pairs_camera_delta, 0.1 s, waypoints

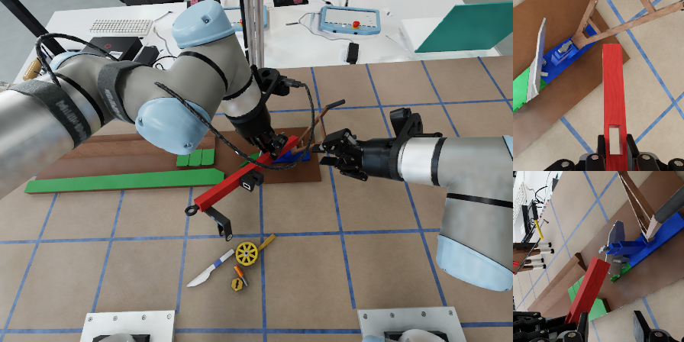R 152 -38 505, -60 -11 79, 59 61 53, 43. L 36 -44 532, 36 46 81, 75 38 -55, 21. Camera 696, -5 -41 -91

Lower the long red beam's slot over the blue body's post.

R: position x=+1 y=+0 z=-1 rotation rx=+0.2 ry=-0.1 rz=-0.1 grip=-1 | L: position x=+16 y=-33 z=+38 rotation rx=+10.2 ry=+11.9 rz=+12.5 grip=-21
